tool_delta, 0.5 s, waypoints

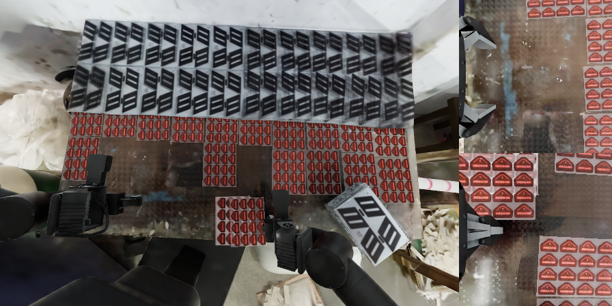R 144 733 -109, 2 99 14, 100 -2 4, 0. L -330 664 -33, 0 100 7, 100 0 -5, 94. Camera 751, 0 99 17, 100 0 0

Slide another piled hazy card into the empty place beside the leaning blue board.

R500499497500500500500 L500500500500500500499
